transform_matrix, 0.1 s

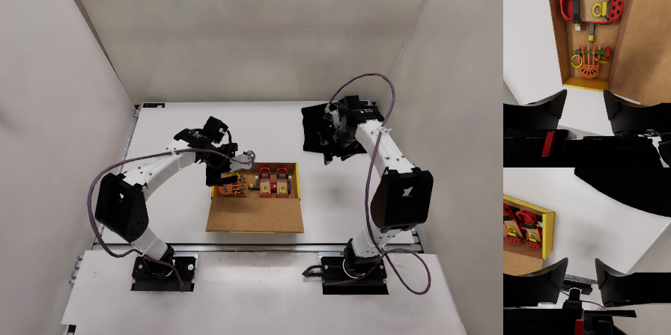R 333 -265 165, 33 10 -94, 27 -96 -1, 55. L 297 121 143, 21 -37 -90, -97 -1 -22, 81. Camera -209 2 946, 54 2 -84, 1 -100 -2
right matrix: 0.907 0.266 0.327 0.333 0.247 -0.964 0.099 -0.265 0.342 -0.009 -0.940 0.165; gripper: 0.055
left matrix: -0.077 -0.975 0.210 0.297 -0.928 -0.007 -0.372 0.121 0.363 -0.224 -0.904 0.143; gripper: 0.081

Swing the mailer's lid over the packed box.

right matrix: 0.884 0.339 0.323 0.341 0.300 -0.939 0.166 -0.250 0.360 -0.050 -0.932 0.167; gripper: 0.054
left matrix: -0.117 -0.958 0.260 0.288 -0.909 -0.003 -0.418 0.119 0.401 -0.285 -0.871 0.170; gripper: 0.082
